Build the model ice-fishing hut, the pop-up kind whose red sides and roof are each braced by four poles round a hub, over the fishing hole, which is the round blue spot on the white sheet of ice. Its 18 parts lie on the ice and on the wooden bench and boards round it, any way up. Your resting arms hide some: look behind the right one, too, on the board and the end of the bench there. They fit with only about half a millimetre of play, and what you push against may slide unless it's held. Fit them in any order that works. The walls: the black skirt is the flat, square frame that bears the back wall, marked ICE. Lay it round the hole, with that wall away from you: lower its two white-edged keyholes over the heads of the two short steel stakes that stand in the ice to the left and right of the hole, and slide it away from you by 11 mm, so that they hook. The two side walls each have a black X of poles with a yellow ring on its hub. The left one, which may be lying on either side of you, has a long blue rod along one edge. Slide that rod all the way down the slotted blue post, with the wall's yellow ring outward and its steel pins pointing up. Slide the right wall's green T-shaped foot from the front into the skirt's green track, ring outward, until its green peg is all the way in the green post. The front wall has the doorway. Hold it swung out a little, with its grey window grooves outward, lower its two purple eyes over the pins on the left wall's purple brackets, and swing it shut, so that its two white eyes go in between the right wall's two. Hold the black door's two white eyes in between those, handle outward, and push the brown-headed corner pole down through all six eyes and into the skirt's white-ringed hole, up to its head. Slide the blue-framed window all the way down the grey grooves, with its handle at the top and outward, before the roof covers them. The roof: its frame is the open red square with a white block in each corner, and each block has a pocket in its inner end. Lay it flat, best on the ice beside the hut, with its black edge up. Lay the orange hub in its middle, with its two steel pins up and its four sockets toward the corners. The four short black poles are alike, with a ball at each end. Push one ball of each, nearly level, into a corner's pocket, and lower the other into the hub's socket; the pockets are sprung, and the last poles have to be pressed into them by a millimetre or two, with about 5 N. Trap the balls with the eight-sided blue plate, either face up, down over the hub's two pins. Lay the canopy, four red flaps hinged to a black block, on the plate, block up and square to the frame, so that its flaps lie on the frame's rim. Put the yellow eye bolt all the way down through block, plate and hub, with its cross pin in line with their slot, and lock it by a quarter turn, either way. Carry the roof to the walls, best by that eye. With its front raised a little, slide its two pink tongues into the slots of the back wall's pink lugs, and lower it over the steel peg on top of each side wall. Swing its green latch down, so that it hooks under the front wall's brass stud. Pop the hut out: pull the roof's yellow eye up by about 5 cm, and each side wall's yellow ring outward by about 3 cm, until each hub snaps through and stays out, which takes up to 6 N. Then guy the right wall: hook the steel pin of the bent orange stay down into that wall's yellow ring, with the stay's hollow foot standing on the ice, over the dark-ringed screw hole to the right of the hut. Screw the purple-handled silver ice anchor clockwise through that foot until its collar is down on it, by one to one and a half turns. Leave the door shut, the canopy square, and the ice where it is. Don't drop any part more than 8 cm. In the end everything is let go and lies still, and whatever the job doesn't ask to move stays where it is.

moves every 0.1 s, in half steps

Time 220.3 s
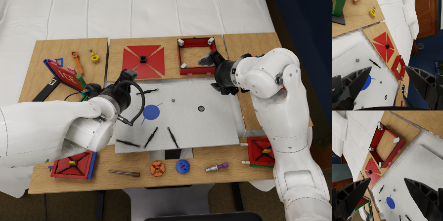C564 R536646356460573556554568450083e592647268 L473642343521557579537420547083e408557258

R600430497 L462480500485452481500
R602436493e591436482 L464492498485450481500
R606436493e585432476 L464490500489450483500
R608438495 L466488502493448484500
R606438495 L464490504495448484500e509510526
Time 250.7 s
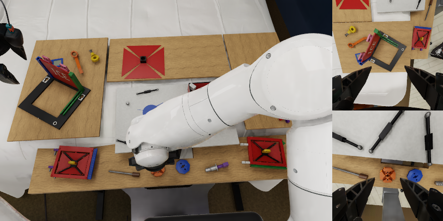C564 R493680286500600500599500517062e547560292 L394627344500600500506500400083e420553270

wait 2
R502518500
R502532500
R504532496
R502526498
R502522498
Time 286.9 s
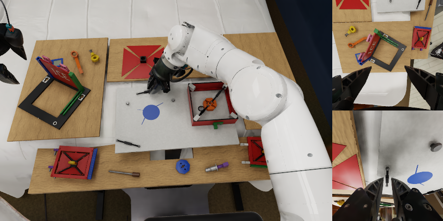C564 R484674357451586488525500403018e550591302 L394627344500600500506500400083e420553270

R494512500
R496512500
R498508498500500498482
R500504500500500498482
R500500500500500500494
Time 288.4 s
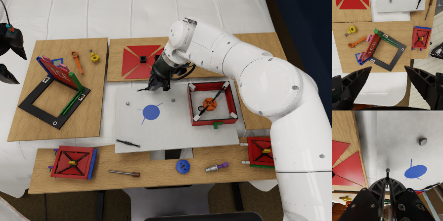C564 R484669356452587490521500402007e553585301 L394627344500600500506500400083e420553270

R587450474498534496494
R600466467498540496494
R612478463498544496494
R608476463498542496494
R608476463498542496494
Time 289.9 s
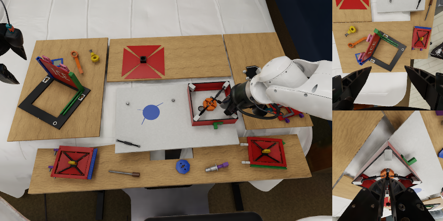C564 R549662337470592527434501425007e611561268 L394627344500600500506500400083e420553270

hold
R498518500
R498534500
R500532498
R504524496
R506520496
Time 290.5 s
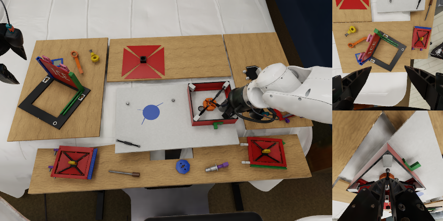C564 R549668336470592527434500425007e611563270 L394627344500600500506500400083e420553270

R506516494498500498494
R508508492
R512504491496500496494
R510502492
R506500494496500496494
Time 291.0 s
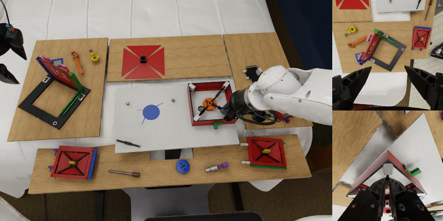C564 R551669335472593525434500425007e611563270 L394627344500600500506500400083e420553270

R508502492492500492494
R506502494494500494494
R502502500494500494494
R502504498490500490494
R500504500492498490494
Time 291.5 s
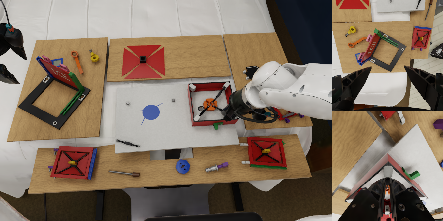C564 R552670333479596519433500425007e608561272 L394627344500600500506500400083e420553270

R498502502494498492494
R500504502492500492494
R500504502494500494494
hold
hold
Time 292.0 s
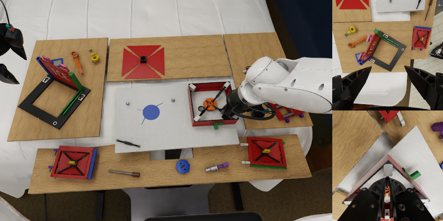C564 R552671334484598514434500425007e604560275 L394627344500600500506500400083e420553270

hold
hold
R500502498498500498514
R500502498500500498512
R500500500500500500509
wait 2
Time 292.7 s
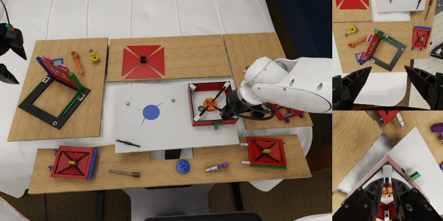C564 R552671333485598513434500425018e603560275 L394627344500600500506500400083e420553270

hold
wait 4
R502478498
R506456494
R479444483502496500500
R451444474502490500500
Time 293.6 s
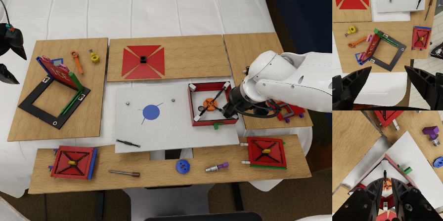C564 R550663331484598514435500424018e603556272 L394627344500600500506500400083e420553270

R431464471500486502500
R429486475500488502500e457470514
R429500473500488500500e451474520
R453502480500492498500
R451502480500492500500
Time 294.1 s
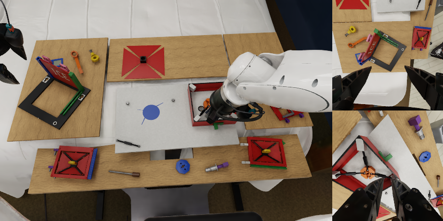C564 R535660326482598513442500419018e595551274 L394627344500600500506500400083e420553270

R439502475500490502500
R427502471500486502500
R449502478500490500500
R449502478498492500500
R439502475498490500500
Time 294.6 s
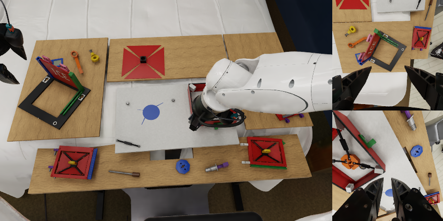C564 R520660320480597511449499414018e588550278 L394627344500600500506500400083e420553270

R427500475500488500500
R451500482500492500500
R451500482500492502500
R439502479500490502500
R427502473500488500500e441494513
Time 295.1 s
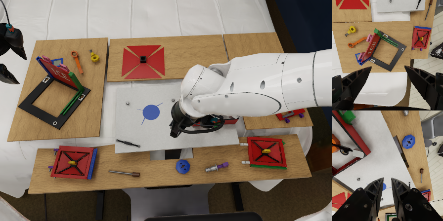C564 R507659316479597510455499411018e579549282 L394627344500600500506500400083e420553270

R451502480500492500500e456494508
R451500482500492500500
R439500479500490502500
R427500473500488502500
R451502480500492500500
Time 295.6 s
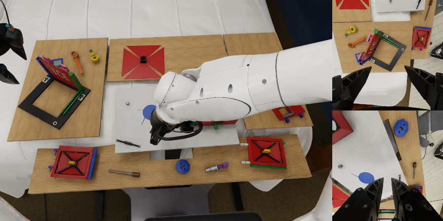C564 R491659311477597508463499407018e566549285 L394627344500600500506500400083e420553270

R451502480500492500500
R441502477500490500500
R437500475500490500500
R449500480500492500500
R463510486
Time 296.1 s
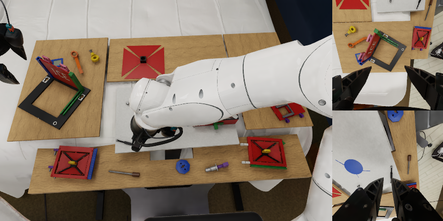C564 R478659306476597507470500405018e557550286 L394627344500600500506500400083e420553270

R474520491500496500500
R478522491
R482518493
R484512493
R488510495498498500500
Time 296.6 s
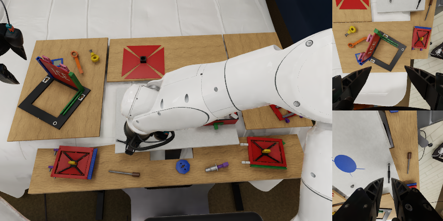C564 R474663305476597507471500404018e552552287 L394627344500600500506500400083e420553270

R488510495
R490510496
R490510496500498500500
R490510496
R494506496
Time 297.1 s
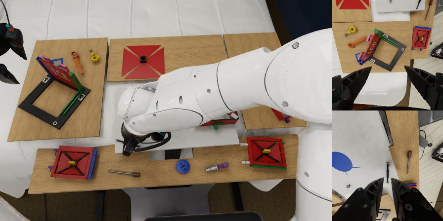C564 R471665305476597506472499404018e550554289 L394627344500600500506500400083e420553270

R498502496
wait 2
R494518500
R490532500
R494534500
R496528500
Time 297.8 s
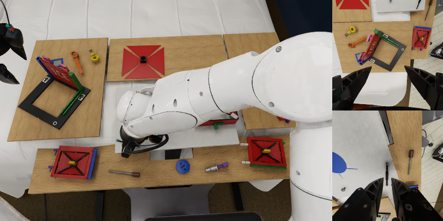C564 R470670305475597506473499404018e547557290 L394627344500600500506500400083e420553270

R496524502
R498522500
R498518500
R500514500
R498512502
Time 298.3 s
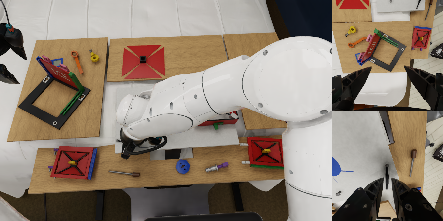C564 R469674305475597506473499404018e545560291 L394627344500600500506500400083e420553270

R498514502
R498516502
R500514500
R500508500500500500482
R500504500500500500482
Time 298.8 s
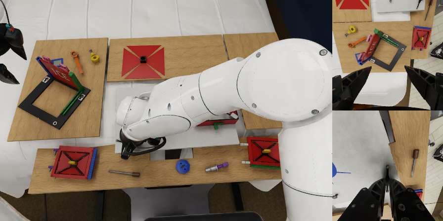C564 R468676305475597506473499404007e545561292 L394627344500600500506500400083e420553270

R502502500500500500494
R502502500500500500494
R502502500500500500494
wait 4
R502476500
R502450498
R519434517502504502494
R545436532504510504494
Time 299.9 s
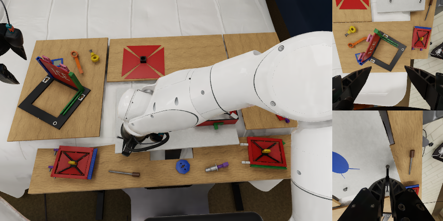C564 R472667307475597507471499404007e549556290 L394627344500600500506500400083e420553270

R560458543504512502494
R562478541502512502494
R564488539502512502494
R539492526502508502494
R539492526502508502494
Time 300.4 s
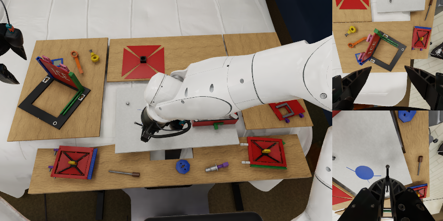C564 R485663315474596511462500407007e562552288 L394627344500600500506500400083e420553270

R551490530502510504494
R562488541502512504494
R539492526500508502494
R539490526502508502494
R551488532502510502494
